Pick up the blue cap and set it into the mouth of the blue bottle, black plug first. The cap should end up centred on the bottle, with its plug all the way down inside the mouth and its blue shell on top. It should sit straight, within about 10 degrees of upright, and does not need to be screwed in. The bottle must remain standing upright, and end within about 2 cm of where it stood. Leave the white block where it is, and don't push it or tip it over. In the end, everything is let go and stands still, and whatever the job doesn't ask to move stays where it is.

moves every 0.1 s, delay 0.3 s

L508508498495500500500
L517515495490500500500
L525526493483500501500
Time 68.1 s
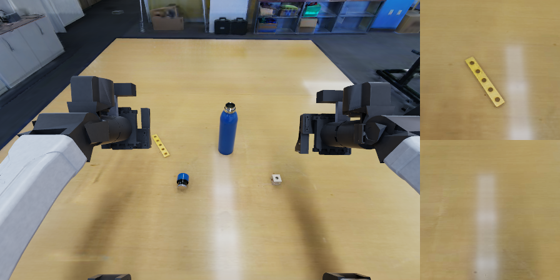C547 R575605343499571571600502500074 L451600345502566575600497500073

L529536493478499501500
L519531496483498501500
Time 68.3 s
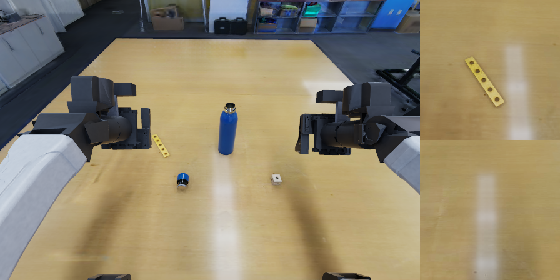C547 R575605343499571571600502500074 L452600344502567575600497500073

L518530496483497501500
L520530494482497501500
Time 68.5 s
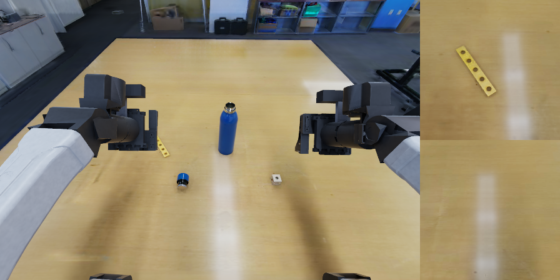C547 R575605343499571571600502500074 L457603343503573568600497498073

L518526496485498501500
L519532495483498501500
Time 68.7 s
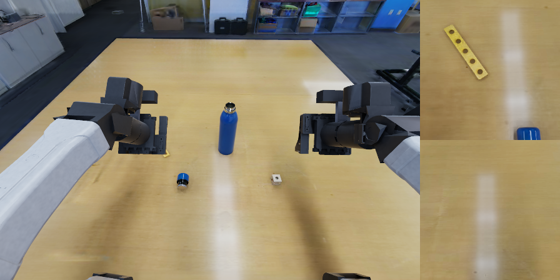C547 R575605343499571571600502500074 L460608342503579561600498498073

L521534493481497501500
L518528495484498501500
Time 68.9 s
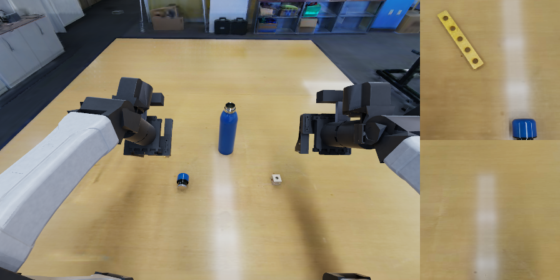C547 R575605343499571571600502500074 L464611341503584554600498498073

L517530494484498501500
L515526494485498501500
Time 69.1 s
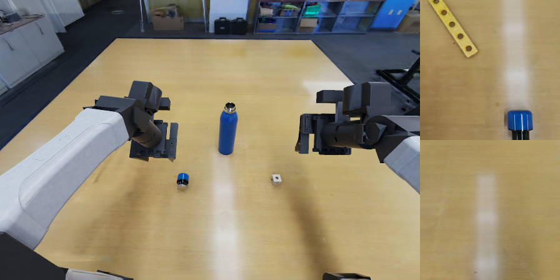C547 R575605343499570571600502500074 L466615340502588547600498498073

L517526495486499501500
L514524494487499500500
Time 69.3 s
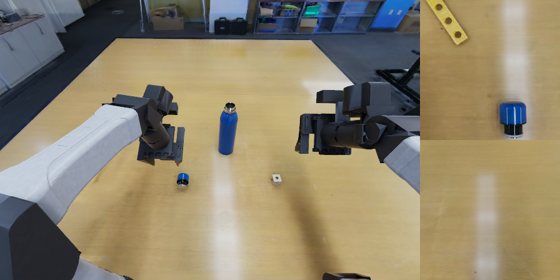C547 R575605343499570571600502500074 L469620339502592539600499499073

L512521494489499500500
L511518494490499500500
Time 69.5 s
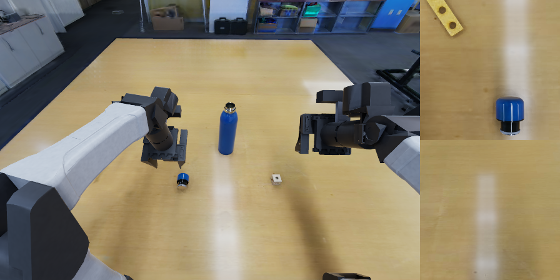C547 R575605343499570571600502500074 L471623339501594533600499499073

L511518494491499500500
L511517494491499500500
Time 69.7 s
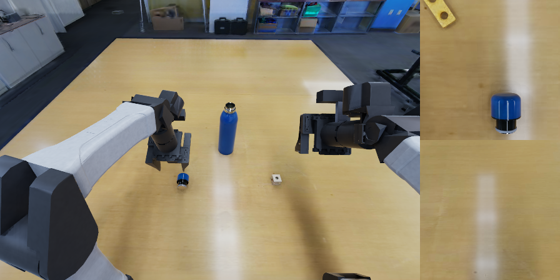C547 R575605343499570571600502500074 L473625339500596528600500499073

L510517494491499500500
L510516494491500499500
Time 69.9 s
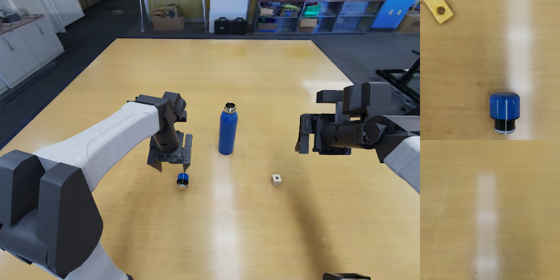C547 R575605343499570571600502500074 L474627338500597525600500500073

L510516493491500499500
L509515493492500499500
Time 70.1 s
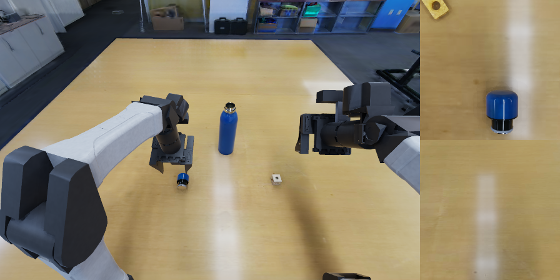C547 R575605343499570571600502500074 L475628338499597523600501500073

L507512494493500500500
L506510494494500500500
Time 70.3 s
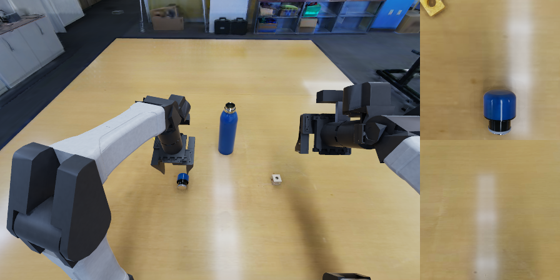C547 R575605343499570571600502500074 L476630338499598520600500500073

L505509495495500500500
L505509495495500500500
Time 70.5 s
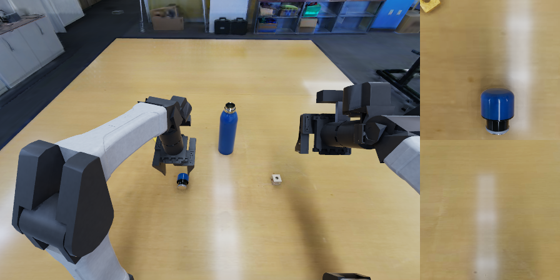C547 R575605343499570571600502500074 L476631338500598519600500500073

L504509495495500500500
L504508495496500500500
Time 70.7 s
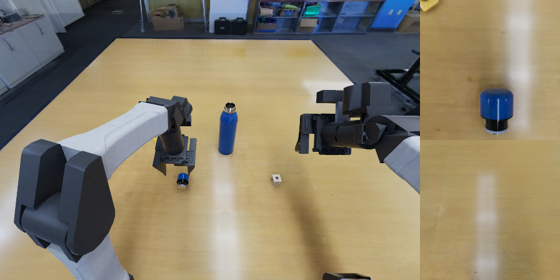C547 R575605343499570571600502500074 L477631338500598518600500500073

L502505497
L501502498
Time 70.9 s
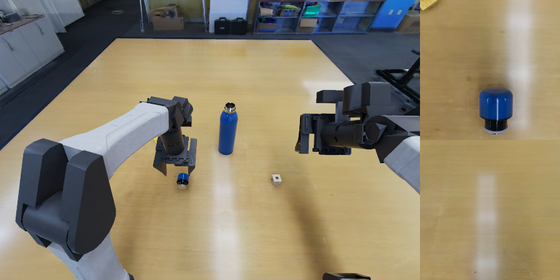C547 R575605343499570571600502500074 L477631337499599517600500500073

L500502498
L499502499
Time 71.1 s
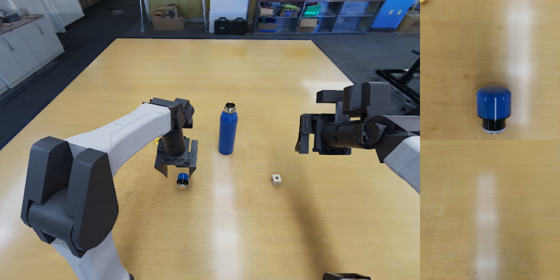C547 R575605343499570571600502500074 L478633337500599515600500500073

hold
hold
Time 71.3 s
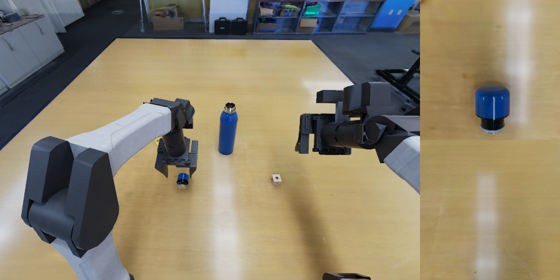C547 R575605343499570571600502500074 L478633337500599515600500500073

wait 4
L501511509
L502522520
L502531523
L501529520501499499500
L500522515
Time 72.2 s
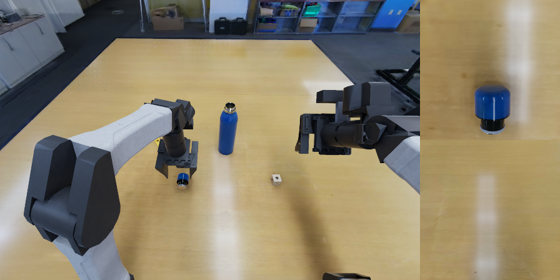C547 R575605343499570571600502500074 L478635337499599513600501500073

L498517509
L496518504
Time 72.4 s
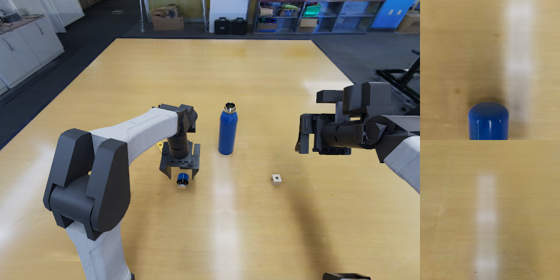C547 R575605343499570571600502500074 L479641341499599512600501500073

L494518501
L493518500
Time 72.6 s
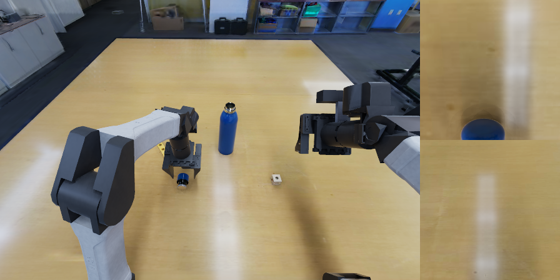C547 R575605343499570571600502500074 L480644344500599514600500500073

L493516499
L493514500
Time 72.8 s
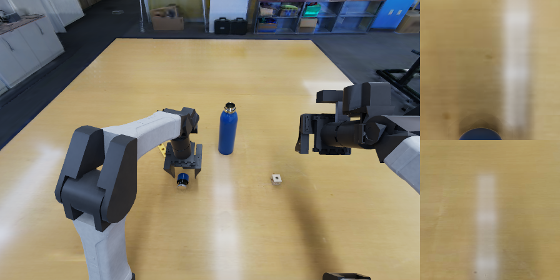C547 R575605343499570571600502500074 L481646345501599515600499500073

L493513499
L493514500
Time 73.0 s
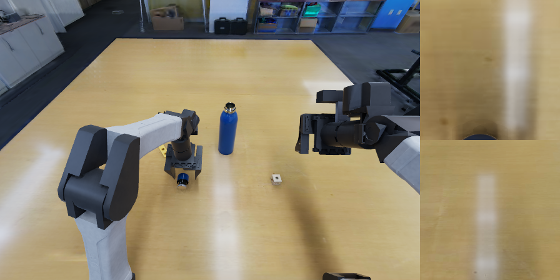C547 R575605343499570571600502500074 L481648345500599515600499500073

L493514499
L493511499
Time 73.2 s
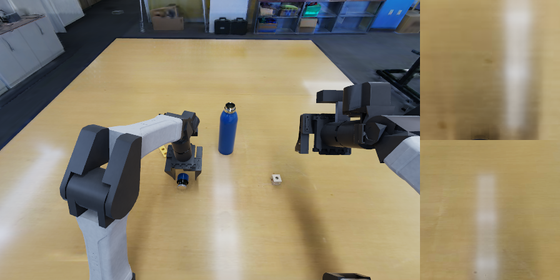C547 R575605343499570571600502500074 L481650345500599515600499500073

L493508498
L493505498
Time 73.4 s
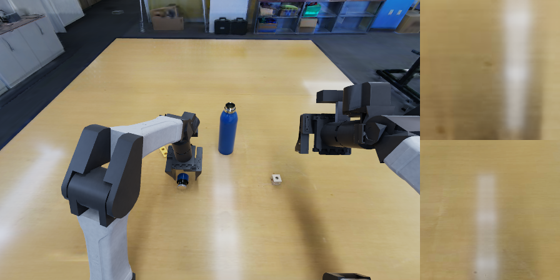C547 R575605343499570571600502500074 L481651346501599515600499500073

L493505498
L493505498
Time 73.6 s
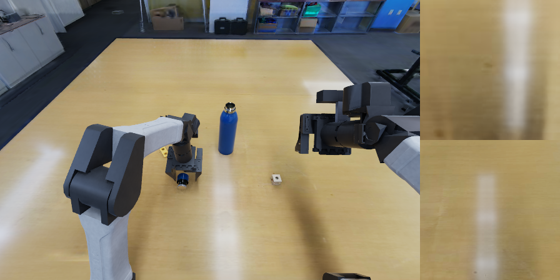C547 R575605343499570571600502500074 L481652346500599514600500500073

L493505499
L494503499
L497502500
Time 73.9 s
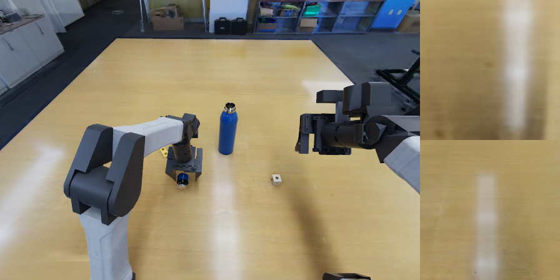C547 R575605343499570571600502500074 L481652345500599514600500501073

hold
hold
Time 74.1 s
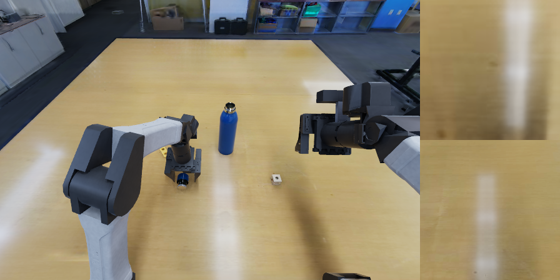C547 R575605343499570571600502500074 L479653345500599514600500501073

hold
L500500500500500500460
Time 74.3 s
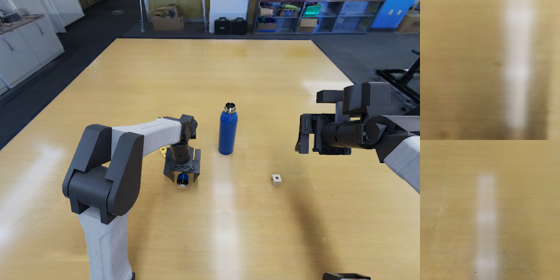C547 R575605343499570571600502500074 L479653345500599514600500501073

L500500500500500500460
L500500500500500500460
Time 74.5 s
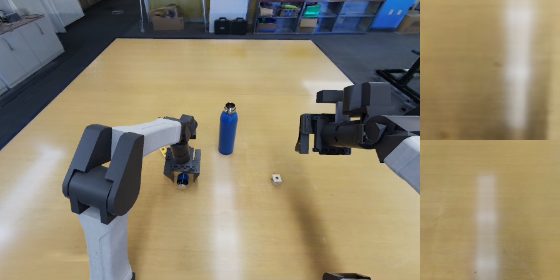C547 R575605343499570571600502500074 L479653345500599514600500501073

L500500500500500500460
L500500500500500500460
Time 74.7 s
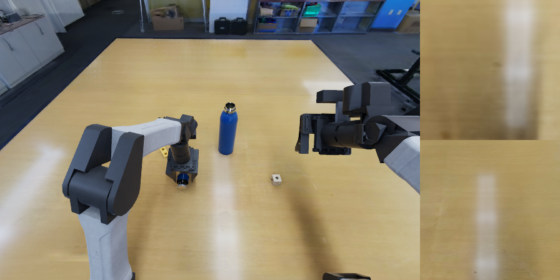C547 R575605343499570571600502500074 L479653345500599514600500501050

L500500500500500500460
hold
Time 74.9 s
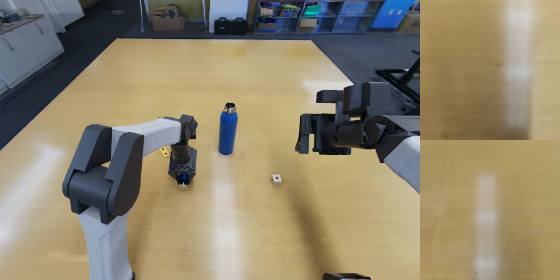C547 R575605343499570571600502500074 L479653345500599514600500501040

hold
hold
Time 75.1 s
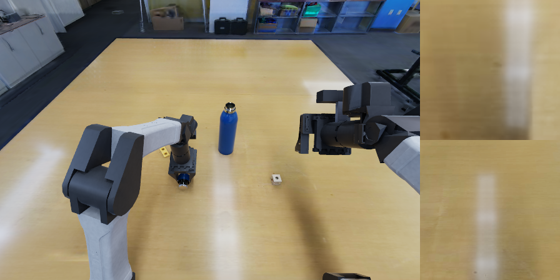C547 R575605343499570571600502500074 L479653345500599514600500501040

hold
R495500505503496502500 L501486501503500499490
R491501510505491503500 L502473502505501499490
R486503511506487504500 L504459505512503496490
R483510508504484505500 L507445510520505494490
R488515502500488503500 L507449509519505494490
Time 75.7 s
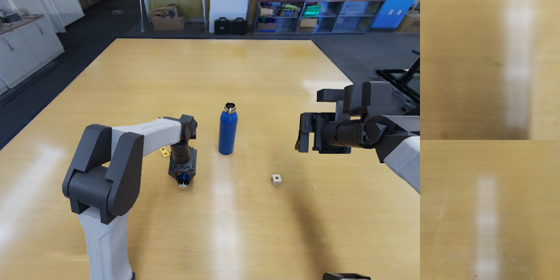C547 R575603345498568573600502501074 L479653345500599514600500501040

R487519501499487504500 L509451510520505494490
R486518504501486504500 L510456509520506494490
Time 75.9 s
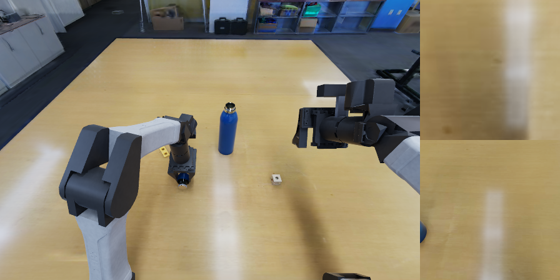C547 R573601348492562578600504507074 L479650345501599517600499500040

R485520507501484505500 L512454509522507494490
R483522507500483505500 L515447510525508493490
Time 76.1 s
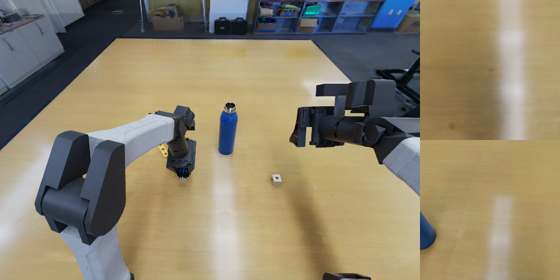C547 R571600350486560579599505513074 L480642348505596528600495498040

R482524508500483505500 L518445511525509493490
R482525507500483505500 L518447509524509493490
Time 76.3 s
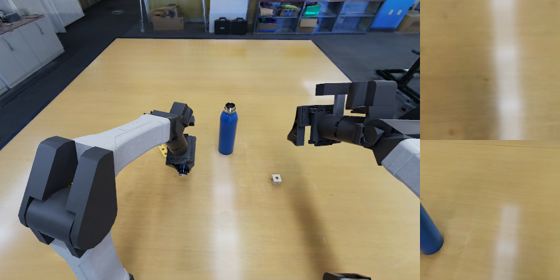C547 R569599352481556581598506519074 L480638350508592537600493495040

R482525506501483505500 L519450510524509493490
R483525506501482505500 L519453509523509493490
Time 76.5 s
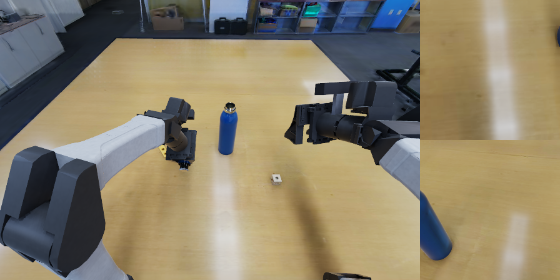C547 R567599354473552581596507527074 L482631353513586549599490491040

R482525506500482505500 L520453509523509493490
R482526506500482505500 L521453509523509493490
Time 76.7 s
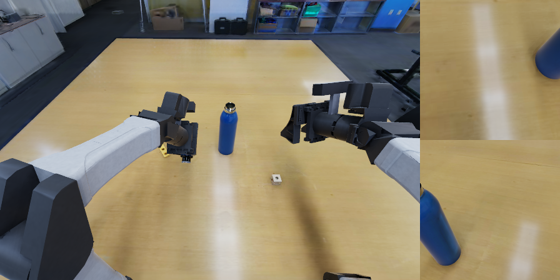C547 R564599357466547581594508534074 L484624356518578560598488486040

R482525506501482505500 L522453509523509494490
R483524505501483505500 L523454509523509494490
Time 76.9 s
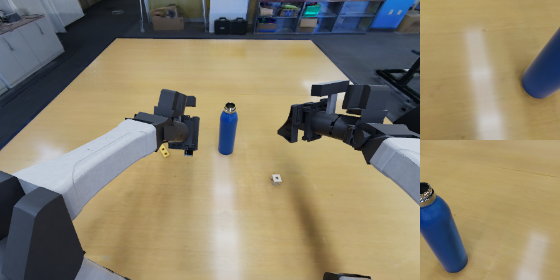C547 R562599359459543580590508542074 L487618359523569569597487481040

R483525504500483505500 L523455510523509494490
R483525504500483505500 L523456509523508494490
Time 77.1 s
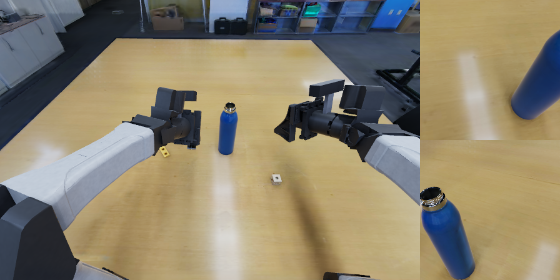C547 R560599362452539578587508549074 L490612363528558576596486476040

R483525505501482506500 L524457510523508494490
R484523505501482506500 L525459510523509494490
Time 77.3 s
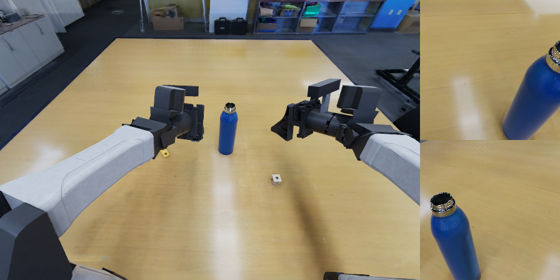C547 R557599364445534576582508556074 L493606367533547582594486470040

R484522504501483506500 L526462511522509494490
R484520505502483505500 L527470513520509495490
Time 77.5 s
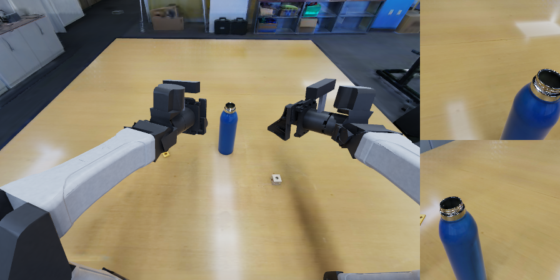C547 R555600366438530573577507563074 L496600371537534587593487465040

R484517506503483505500 L530480516518509495490
R484515507503483505500 L531486517517509496490
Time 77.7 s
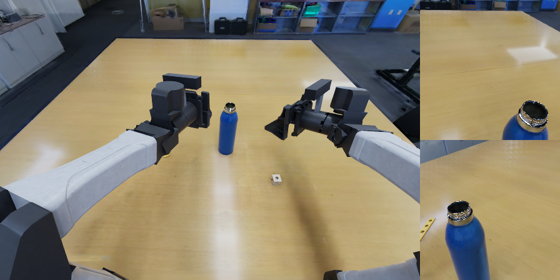C547 R552601368432526568572507569074 L499592374541518589591489460040

R489511504501487504500 L524493509511507498490
R489507504502488504500 L523491509511506498490
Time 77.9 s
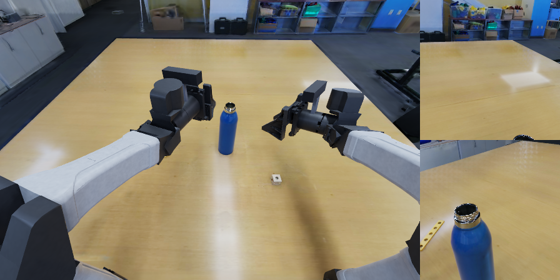C547 R550603370426522564566506575074 L503585378545503589589491455040

R489503505503488504500 L523484510513506497490
R490505506503489503500 L524483512513506497490
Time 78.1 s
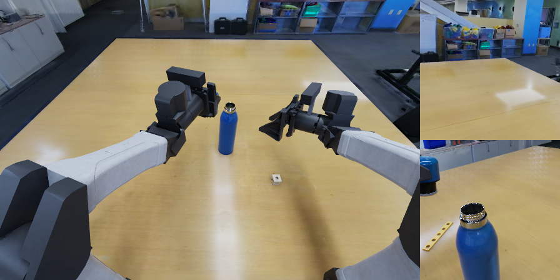C547 R548605372421519559561507579074 L506585381548494588587493452040

R492508502500491503500 L520485508509505498490
R493508502499492503500 L519479507509504497490
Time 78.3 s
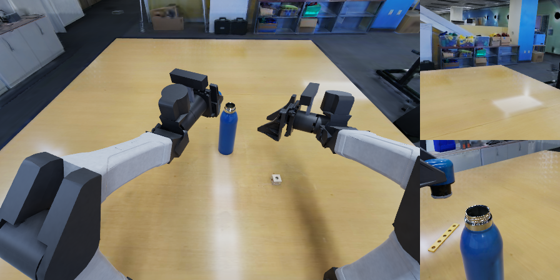C547 R547605373418516555557505582074 L508584383550488586586495449040

R493507503499493503500 L518473506510503497490
R493507503500493502500 L518473506509503497490
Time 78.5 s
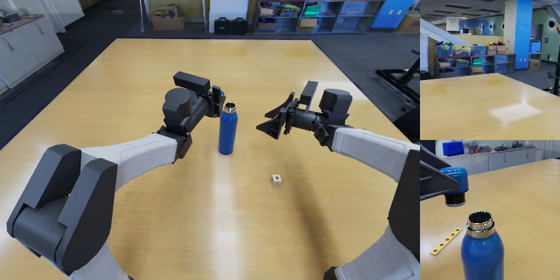C547 R546604374416513552553503585074 L511586386552485584585497447040

R494508502499494502500 L517478505508503497490
R495509502499494502500 L516479505507503497490
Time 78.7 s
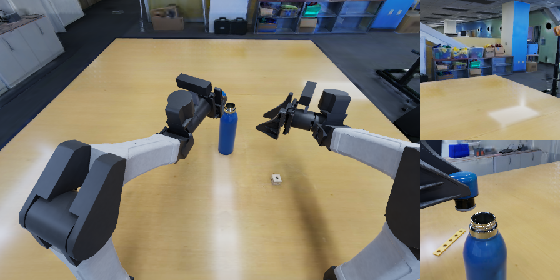C547 R545604374414512550550502586074 L512587387552482583584498447040

R495508503499495502500 L515480505507502498490
R495509503498495502500 L515478505507502498490
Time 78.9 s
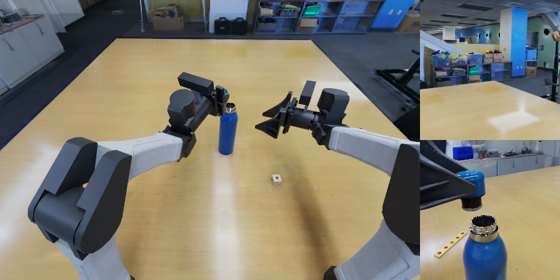C547 R544604375413510548548501587074 L514586388553479582584499446040

R495509502498495502500 L515477503507502498490
R496509501497496502500 L513477501506502497490
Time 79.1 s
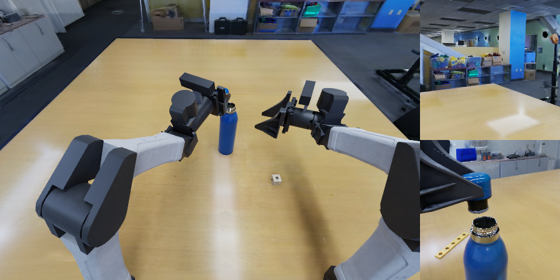C547 R544604376412509547547500588074 L515586390553478582584499445040

R496509499497497502500 L511478500505502498490
R497508500497497501500 L509478499505502498490
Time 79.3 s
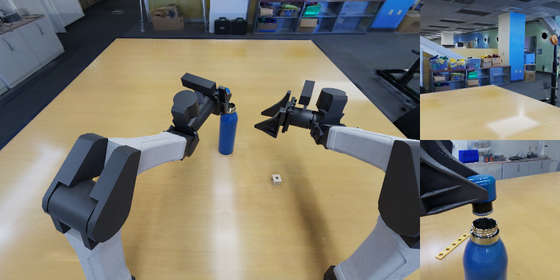C547 R544604376411508545546500589074 L516586391553477581584500445040

R497509499496498501500 L509478499505502498490
R497510499496498501500 L509479499505502498490
